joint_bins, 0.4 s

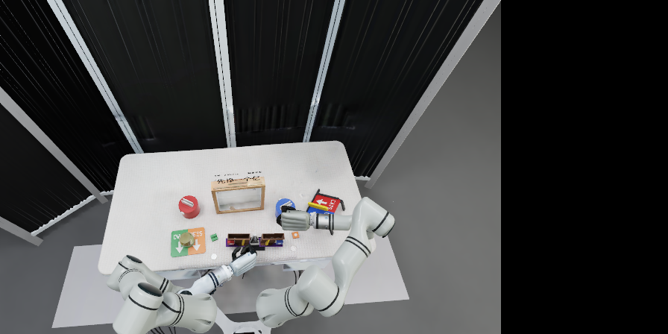R joints 52 -61 -21 -76 -126 87 -45, 350 -203 164, 54 13 -83, -21 98 1, 22, tips -15 98 108, -32 118 133, -29 87 77, -41 86 60, -60 81 54. L joints -35 -111 3 -106 78 54 146, 252 -24 76, 72 8 -69, -1 -99 -11, 20, tips 16 96 109, 41 113 137, 36 84 80, 49 85 63, 64 81 53. Camera -121 -46 1233, 55 -2 -83, -6 -100 -1

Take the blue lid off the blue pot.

117 125 133 107 159 117 142 83 127 127 130 128 131 129 128 128 128 128 128 128 128 128 128 128 128 128 128 128 128 128 64 128 128 128 128 128 128 128 128 128 128 128 128 128 128 128
